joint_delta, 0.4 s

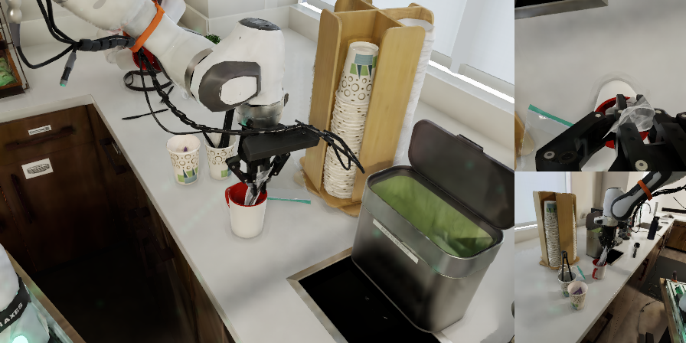R joints -43 4 27 -133 -4 138 -78, 495 -139 166, 0 -1 -100, -91 42 -1, 13. Camera -33 -613 749, 59 53 -61, 68 -73 1

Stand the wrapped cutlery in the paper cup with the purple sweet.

R500395497570572323481487
